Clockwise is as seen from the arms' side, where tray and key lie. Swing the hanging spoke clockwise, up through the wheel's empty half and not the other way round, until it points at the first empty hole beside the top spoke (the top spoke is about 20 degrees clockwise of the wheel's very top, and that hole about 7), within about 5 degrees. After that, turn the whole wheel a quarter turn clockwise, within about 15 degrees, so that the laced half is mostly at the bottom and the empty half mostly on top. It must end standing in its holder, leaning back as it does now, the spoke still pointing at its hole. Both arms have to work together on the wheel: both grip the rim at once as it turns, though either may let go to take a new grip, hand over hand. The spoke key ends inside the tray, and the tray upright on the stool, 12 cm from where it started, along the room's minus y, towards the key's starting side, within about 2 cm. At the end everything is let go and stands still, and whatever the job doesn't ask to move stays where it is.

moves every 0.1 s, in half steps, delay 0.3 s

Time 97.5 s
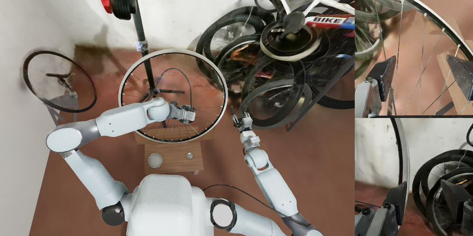C566 R582700357483502599597483517044e627692198 L527716346560575528486545412061e401639289

L498542468490498501500
L498550462488496501500e506502506
L497562450486498503500e508502507
L496542470492498502500
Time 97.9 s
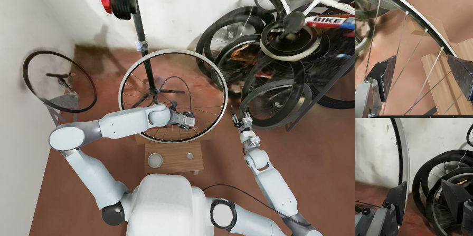C566 R582700357483502599597483517044e627692198 L527726339559577524487538408061e402640290

L496540468490498501500
L496550460486496501500
L493562450484496503500e511506511
L496540468490498503500e514494503
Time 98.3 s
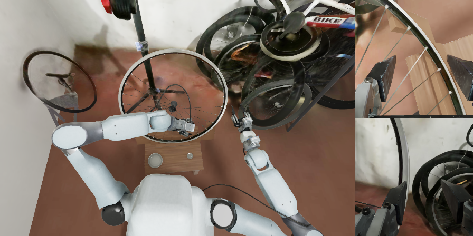C566 R582700357483502599597483517044e627692198 L527735331558579519488531406061e403641292

L494540468492500502500
L494546462490496503500
L491560446484496503500
L494540464490500503500
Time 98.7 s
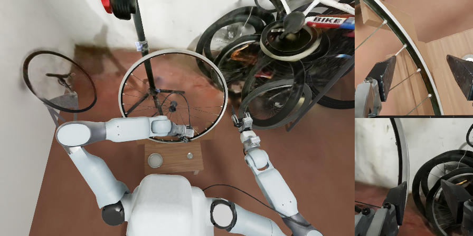C566 R582700357483502599597483517044e627692198 L526744325557581514490524403061e404643294

L492538466490498503500
L493546458488496503500e513506511
L491554448484498503500e515508513
L492538466490500503500
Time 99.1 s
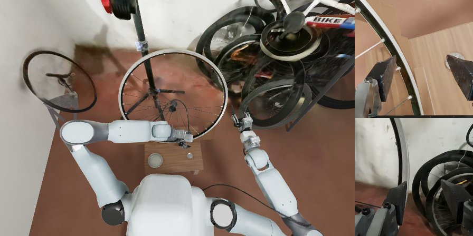C566 R583700357483502599597483517044e627692198 L525753317555583509492516402061e405645296

L493530476492498502500
L494528474492498502500
L494526474494498502500
L495520478494498500500
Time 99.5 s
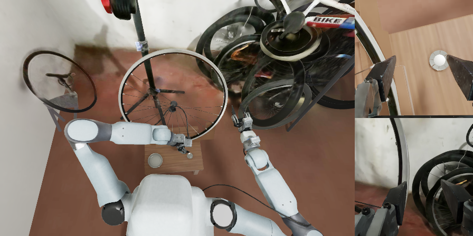C566 R583700357483502599597483517044e627692198 L523761310553584503493508401062e407647298

L495518480
L495514488
L497510490496500502500e510496501
L498508492e510494501
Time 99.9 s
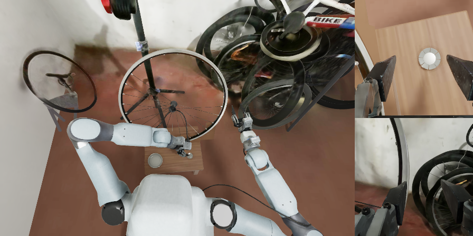C566 R583700357483502599597483517044e627692198 L522766305553585500494504400062e408649300

L500508494
L498510494498498500500
L497510488
L498506494
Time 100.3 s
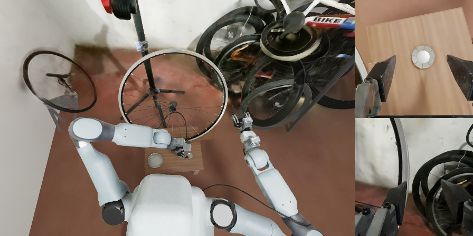C566 R583700357483502599597483517044e627692198 L522768304552585499494502400062e408649301

L500502496
hold
hold
L506520498
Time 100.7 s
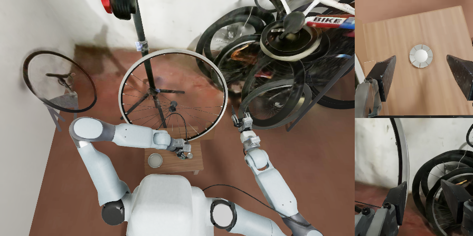C566 R583700357483502599597483517044e627692198 L522769302552585498495501400062e409650301

L512538495
L512546495498500500496
L512540497
L510532501
L506522500
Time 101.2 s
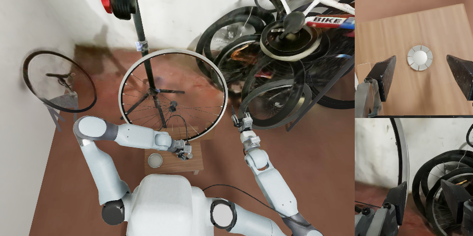C566 R583700357483502599597483517044e627692198 L523774301552585498494501400061e411653304

L502518502e499524510
L502518502e497526510
L504514502
L502512504
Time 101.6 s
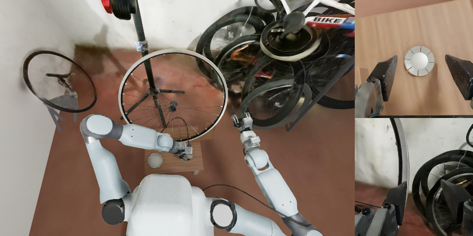C566 R583700357483502599597483517044e627692198 L525779301552585498494501400058e414657307

L502510504
L500512502
L500512502
L500510502
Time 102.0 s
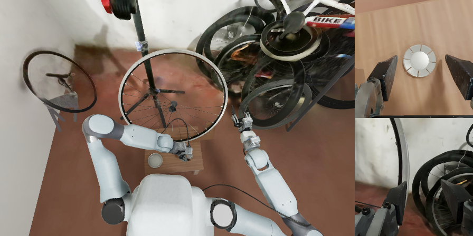C566 R583700357483502599597483517044e627692198 L525782301552585497495500400058e414660308

L500504504500500500460e494514502
L500502504500500500460e492512502
L500500504500498500460
L500500504502498502461
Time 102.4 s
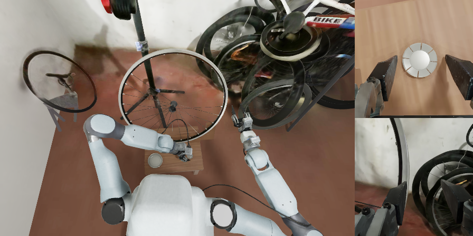C566 R583700357483502599597483517044e627692198 L525784301552585497494500400048e414662309

L500500502500500502461
L500502500500500500461
hold
hold
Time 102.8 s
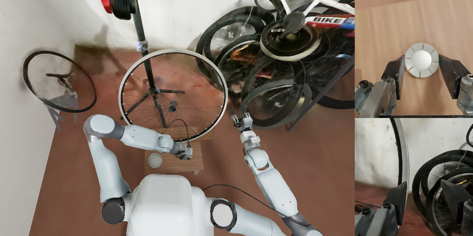C566 R583700357483502599597483517044e627692198 L525784301552585498495500400040e414663309

hold
hold
L496484498
L492470499
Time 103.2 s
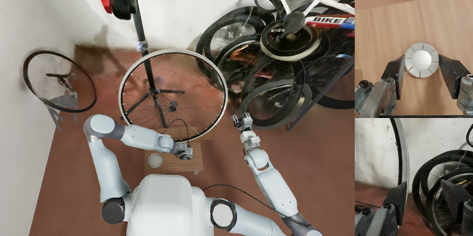C566 R583700357483502599597483517044e627692198 L525784301552585498495501400040e413662309

L478456495
L461454492
L445462489
L437470488
L443478488
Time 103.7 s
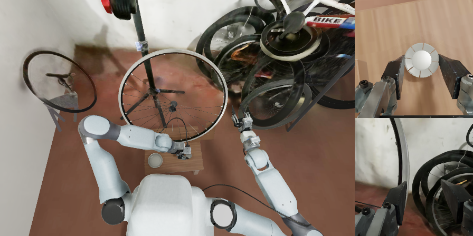C566 R583700357483502599597483517044e627692198 L520777301552585498495500400040e407658304

L443484488
L435488486
L433488486
L435490484
